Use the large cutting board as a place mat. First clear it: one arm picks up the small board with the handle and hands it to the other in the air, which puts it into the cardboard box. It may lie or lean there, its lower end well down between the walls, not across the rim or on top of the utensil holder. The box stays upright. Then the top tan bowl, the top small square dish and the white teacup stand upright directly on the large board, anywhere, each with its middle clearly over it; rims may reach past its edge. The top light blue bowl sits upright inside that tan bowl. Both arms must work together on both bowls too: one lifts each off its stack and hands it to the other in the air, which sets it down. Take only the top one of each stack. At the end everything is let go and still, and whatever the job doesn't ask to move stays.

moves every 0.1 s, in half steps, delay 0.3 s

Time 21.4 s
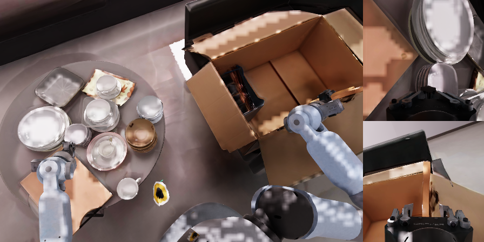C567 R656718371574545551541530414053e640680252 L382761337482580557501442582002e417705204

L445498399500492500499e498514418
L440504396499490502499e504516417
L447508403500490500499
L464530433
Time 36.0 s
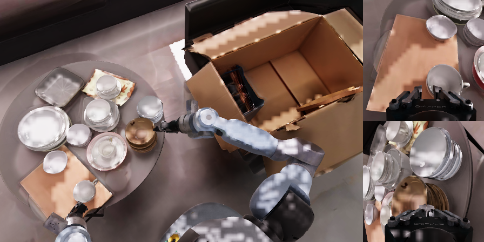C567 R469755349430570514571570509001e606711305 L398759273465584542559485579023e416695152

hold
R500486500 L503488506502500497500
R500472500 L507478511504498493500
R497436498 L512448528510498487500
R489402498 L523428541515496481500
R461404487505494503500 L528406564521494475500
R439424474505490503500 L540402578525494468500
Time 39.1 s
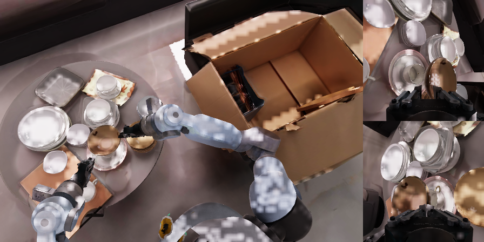C567 R437735334429570504569569523001e573717318 L420730313503575566526436572023e415704178

L496524519e491490511
L500518516e490486506
L494510506500500500477
L495504501500498500477
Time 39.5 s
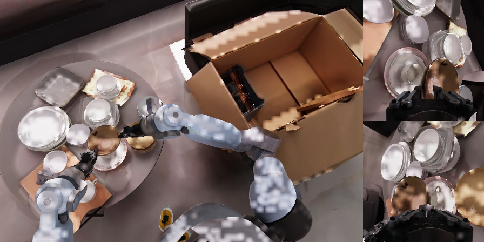C567 R437735334429570504569569523001e573717318 L421734320505578562524438575023e414704187

L497500498500498500487
R500504496
R500504496
R500502496
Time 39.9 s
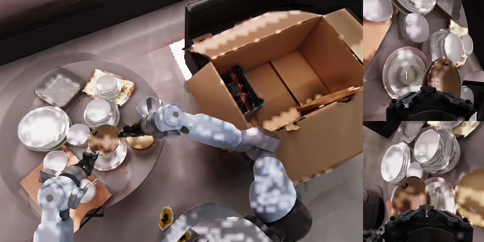C567 R437735334429570504569569522001e573717318 L420736320505578562524439575003e413703187

R500502496
R500502496
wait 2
R499502497500498500523
R501502498500498500523
R500500504500502500518
R500498507500502500505
R500498507
R501498505
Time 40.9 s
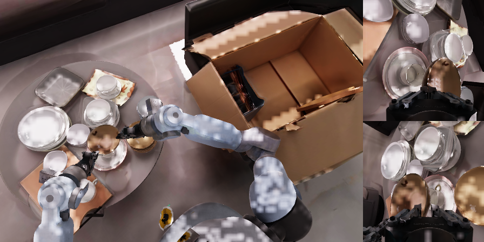C567 R437735333429570503569569523023e573717318 L420736320505578562524439575003e414703187

R501498505
R510490503
R520480502
R544466507501502498492
R563460511501504498492
R579480539502512497494e579460511 L491502492
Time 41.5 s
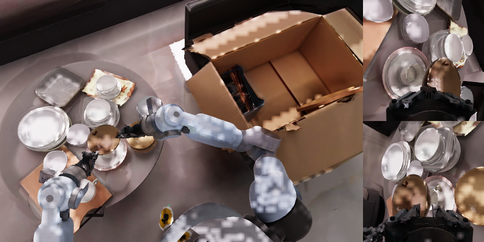C567 R438733334429570503569569523023e576715318 L420736320505578562524439575003e413703187

R589506558500518496500e590456503 L484502484500496500498e491486479
R598520575500524496500 L464506463502488501498e492488454
R602522579501526494500 L452508447502484504498
R606524581501526494500 L432512426502478504498
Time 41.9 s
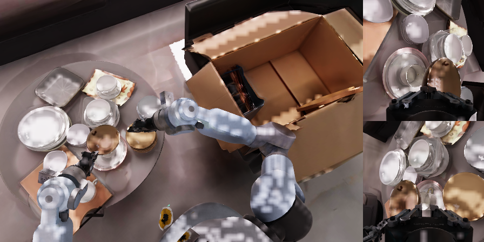C567 R454729342431572509572567517016e588709319 L418735319504578563523438575003e413702184

R605522583500526496500 L422510416503474502498
R591536578500524496500 L414510409504472505498
R576546576500522496500 L418510409504472505498e523488407
R539566561499516495500 L418514409503474502498e527488412
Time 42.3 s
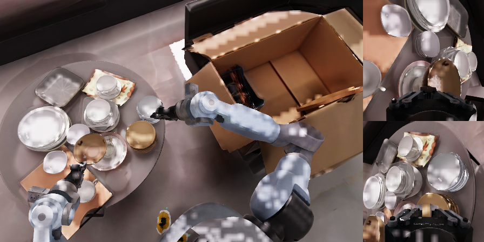C567 R477734361437574524577564502016e606701315 L402737304490575565511436576003e414699167

R505574551499510497500 L418518409503474502498
R485562526 L417538411503474502498
R486542513e475528495 L426556416503478502498
R490516506e484518496 L439584426500486500498
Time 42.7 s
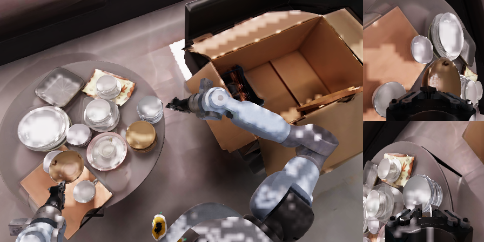C567 R484744372442576530578562495016e610700312 L387738288477573565500434575003e418696152

R495506501 L446600434497490501498
L462600450497494498498e526520483
L475594463e523526492
L487562479
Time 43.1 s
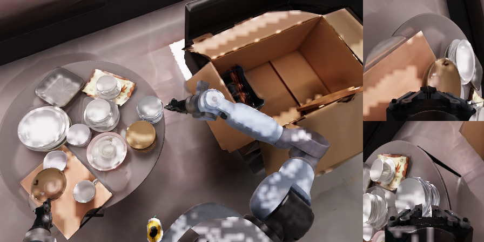C567 R482750374442576530578562494016e607704311 L373751275468570564493431572003e422692141

L489542482
L498522492
L502512497
L503506499
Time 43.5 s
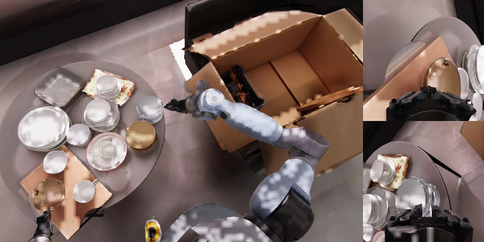C567 R482750374442576530578562494016e606704312 L369764269468571563492432573003e425695139

L503506499
L503504499
L503504499
hold
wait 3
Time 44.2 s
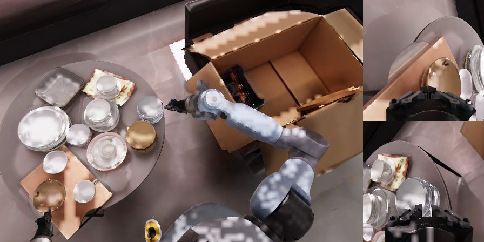C567 R482750374442576530578562494016e606704311 L369765269469571563491432573003e425696139

L503506499
L503510499
L502516497
L502516497
L501512498
L501510498
L501512498
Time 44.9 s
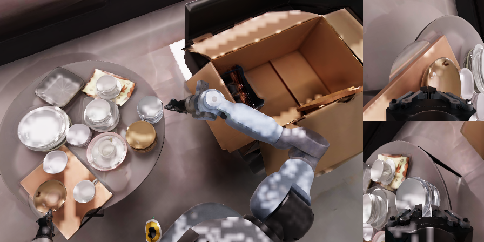C567 R482750374442576530578562494016e606704311 L369767269469571563491432573003e425696139

L501510498500500500521
L502506497500500500521
L502504497500500500517
L500506496498500499505
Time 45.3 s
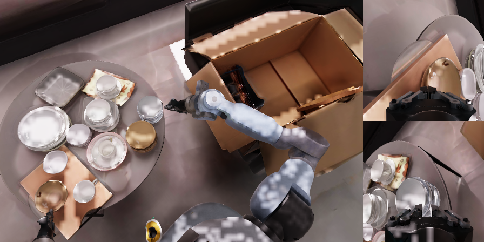C567 R482750374442576530578562494016e606704311 L369769269468571563492432573012e426697139

L500504496
L500504496
hold
hold
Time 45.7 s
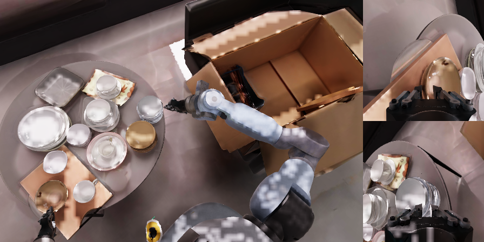C567 R482750374442576530578562494016e606704312 L369769269469571563492432573023e426697139

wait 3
R492510507 L504494493
R485520514500502500500 L505486487
R479528516 L509470475
R476532518497502501500 L514458467
R478530515 L513464473
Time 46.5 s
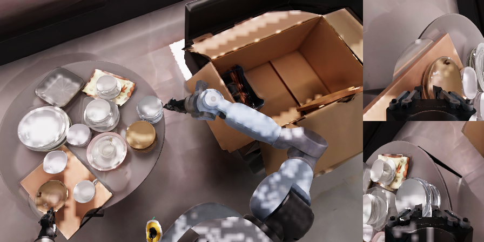C567 R480752375442576530578562494016e604706312 L370768268469572563491432573023e426694137

R483526513 L512474484
R492514507500500500485 L507488492
R499504502500500500485 L500494500
R500500500500500500492
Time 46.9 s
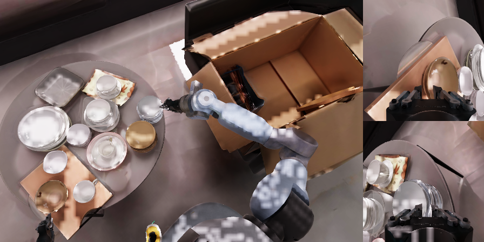C567 R476757378442576530578562493016e600709313 L373762262469572562491433573023e426688132

L499496502
L499496502
L497496501
L497498501
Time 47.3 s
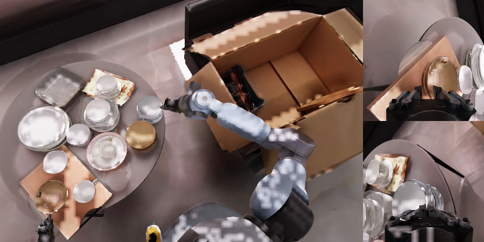C567 R475758379442576530578563493002e599709313 L373762262469572563491432573023e426687131

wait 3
R502488501 L505490507
R502474501 L511480513499504502500
R500438500 L529454530499510502500
R496408502 L542436543499512502500
R477408484503496502499 L555414561499516502500
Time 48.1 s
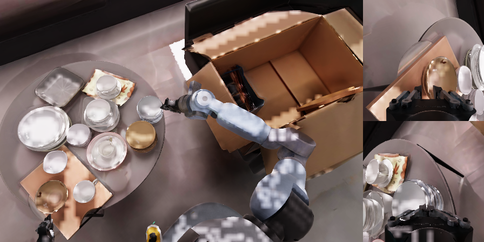C567 R476755378442577529578562492002e598708314 L375759263470572562493433574023e425687133

R463426465503492502499 L565404572498520499500
R439456430502486501499 L574406584500522500500
R420474410502482501499 L577416586499522502500
R410484395500480500499 L588434592499522502500e481562593
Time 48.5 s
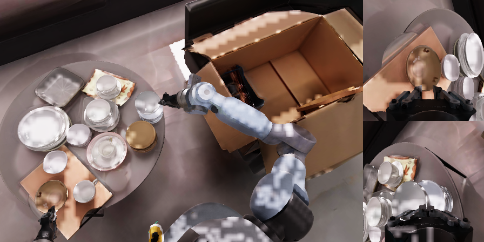C567 R472742375442576528578562495002e595708317 L384745272476574563499435576023e422689138

R411482398502480501499 L589444597499520502500e483562606
R411480398502480501499 L596462599500520500500
R413482399502480501499 L593470599499520502500
R420484410502482501499 L583484584497518501500
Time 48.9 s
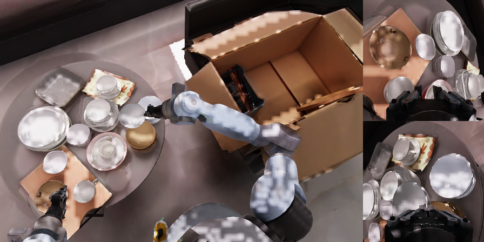C567 R455738355439576521578562506002e584712319 L401733290484575564510437577023e418698154

R432486422502484501499e443498516 L572488576497516501500
R454490451502490501499e465486521 L547494550497510501500
R470492471500494500499 L532496532500506500500
R485494487 L511500513e490486510
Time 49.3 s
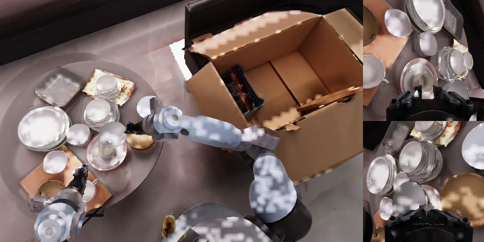C567 R439736336436576513577562516002e571715320 L417728307492576564520438576023e416705173

R496496495 L504502505e488484500
hold
hold
hold
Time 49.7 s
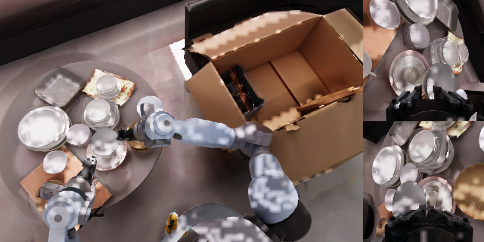C567 R435735332436576512576562518002e567714322 L421728312493576565522438575023e415705180

L504510509497502498500
L507518520496502495500
L510528531497500494500
L508536534497500494500e495496532
L504534530e492490523
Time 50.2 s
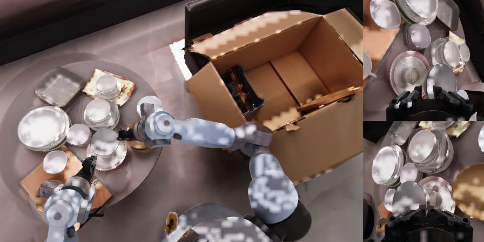C567 R436735332436576511577562518002e567714322 L422730314495577564521439576023e414704182

L499526522
L502514513498500499477
L502506504498502499477
L500500500499502502488
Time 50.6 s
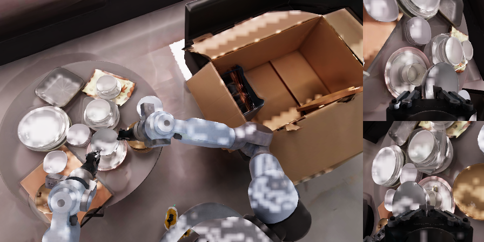C567 R436735332436576512577562518002e567714322 L422736319497578563520439577018e414704186

hold
hold
hold
hold
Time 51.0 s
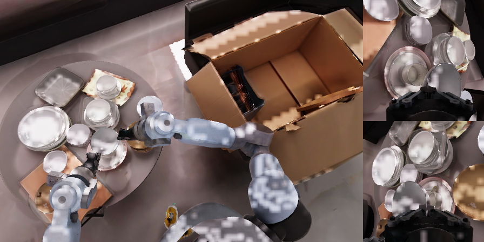C567 R436735332436576512577562518002e567714322 L422736320497578562520440577003e414704187

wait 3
R498500499500500500523
R498500499500500500523
R500500500500500500518
R499500502500500500505
hold
hold
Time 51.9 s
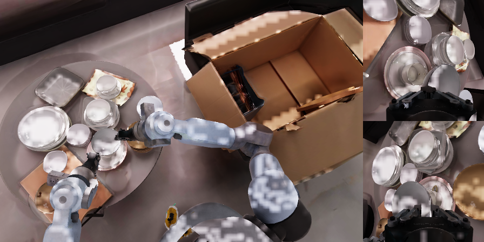C567 R436735332436576512577562518023e567714322 L423736320497578562521440577002e414704187

hold
R510490499
R518478497
R543458502502500501540
R564448502502500501540e564450532
R593460523502502501540e608430529 L489500491500496500500
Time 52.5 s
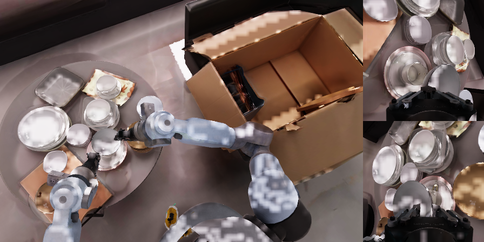C567 R438732332436576511576562518029e572710324 L423736320497578562521440577002e414704187

R606472540502500501540 L479498481500494500500e489484475
R607486543502500501539 L451498456502488501500e487478446
R595488539502500501525 L430496437501484503500
R567494524500500500511 L413498418501480503500
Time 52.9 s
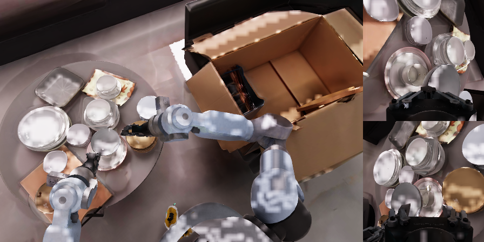C567 R455726336436576511577562518078e586702326 L421736318497578562518439577002e414703184

R541496517 L402496409501478503500
R519498504 L396498404500476504500
R504498500 L397494406500474504500
L400508406501476503500e522480418
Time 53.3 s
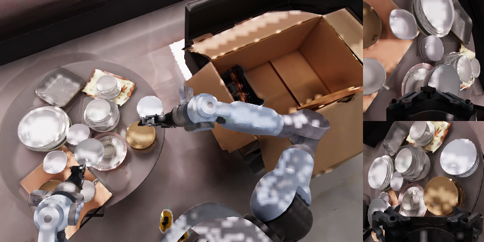C567 R470724342436576512577562518103e604691324 L401735300485577561507439579002e413697167

L400522406501478503500e527484421
Re496514495 L412562413499484502500
Re496516495 L422588423499488502500
L447606440496492500500
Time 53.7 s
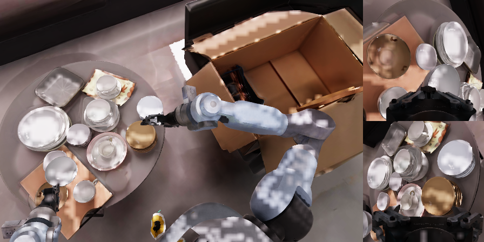C567 R470724342436576512577562518103e606690324 L383736284474576559496438578002e415693152

L461604455
L481576473
L489552480
L495522493e508512498
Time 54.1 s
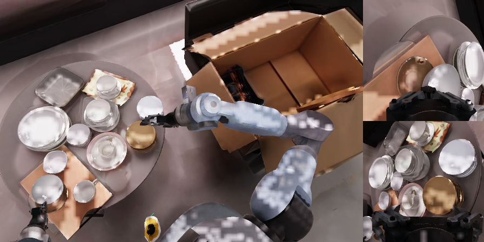C567 R470724342435575511576562518103e605691323 L370754273470576558493437578002e419691144

L500510496e507510500
hold
hold
hold
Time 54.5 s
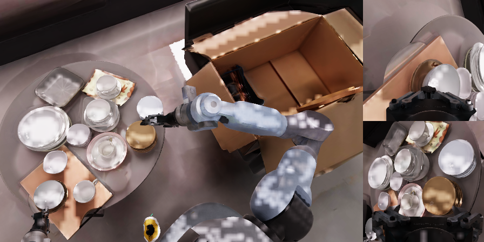C567 R470724342436576512576562518103e605691323 L369760271471577557492438578002e421693143

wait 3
L500504500
L501510498
L501514498
L501518498499502502500
L501518498
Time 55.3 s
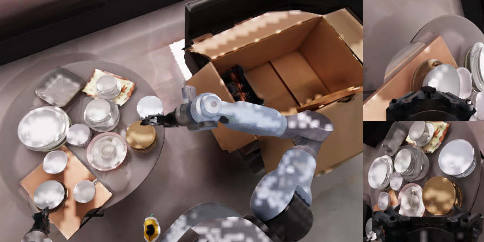C567 R470724342436576512576562518103e605691323 L369761271470577557492438578002e421694143

L503518499
L503510499498500499515
L503508499498500499515
L503506499500500500511
